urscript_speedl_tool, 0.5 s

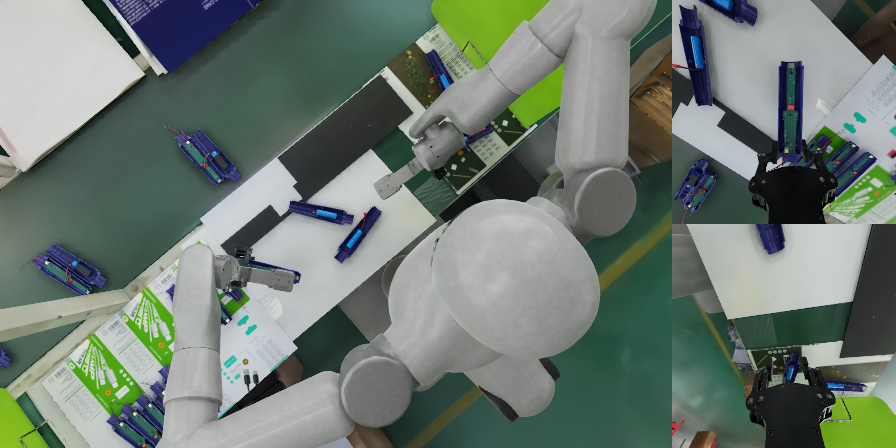R 224 1177 222, 11 99 4, -58 3 81, 47. L -210 1192 -22, 14 99 1, -16 3 -99, 38. Camera 1274, 0 100 7, 100 0 0

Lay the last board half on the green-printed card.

speedl(in_tool([0.082, -0.009, -0.004, 0.00, 0.28, -0.15]), a=5) # right
rq_move(85) # right
speedl(in_tool([-0.124, 0.064, -0.021, 0.00, -0.06, 0.61]), a=5) # left
rq_move(253) # left
